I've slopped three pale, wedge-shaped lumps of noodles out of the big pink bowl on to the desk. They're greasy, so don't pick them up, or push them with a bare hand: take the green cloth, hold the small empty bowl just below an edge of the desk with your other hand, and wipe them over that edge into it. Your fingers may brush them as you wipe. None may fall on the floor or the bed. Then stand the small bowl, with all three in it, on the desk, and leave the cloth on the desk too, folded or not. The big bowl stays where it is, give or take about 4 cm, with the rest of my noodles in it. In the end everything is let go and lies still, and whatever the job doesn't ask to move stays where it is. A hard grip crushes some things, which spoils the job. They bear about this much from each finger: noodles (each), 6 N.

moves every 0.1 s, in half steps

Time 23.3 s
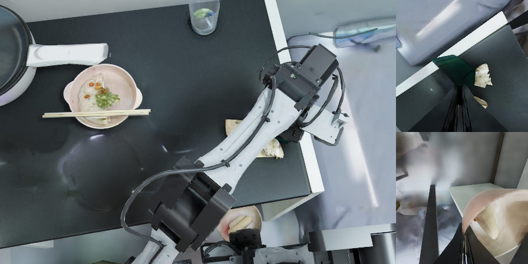C574 R522768260496596528480472594004 L545728317527596505461516409008

L504548510
L510580524
L510606530494500506492
L514610545493500507492
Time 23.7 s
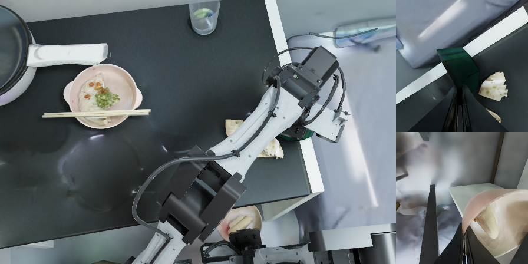C574 R522768260496596528480472594004 L549739322528596506461517410008

L516596560494500506492
L519572568
L518558561
L512538538504502496492
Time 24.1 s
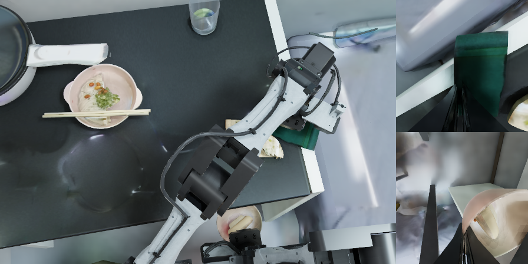C574 R522768260496596528480472594004 L552753330525597503461513409008

L505528520
L494512494
L482508473
L470506440494508503492
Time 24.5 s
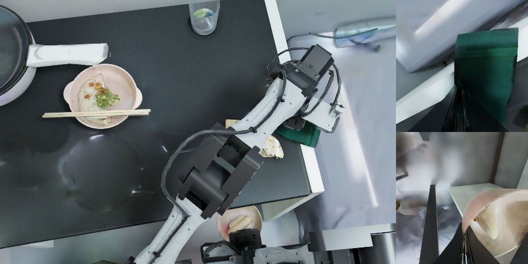C574 R522768260496596528480472594004 L552755331528596506460517410008

L466504416491516506492
L459504409490516507492
L457502402487514507492
L459500415489506506492
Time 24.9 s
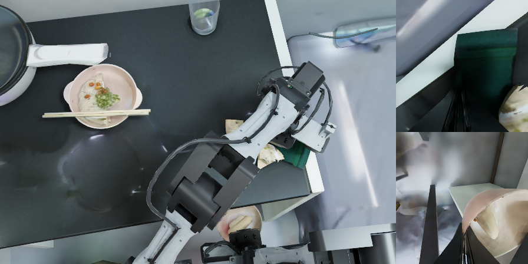C574 R522768260496596528480472594004 L546755318525597499455510411008

L461500434490498504492
L474500459494496503492
L483498474
L489498483
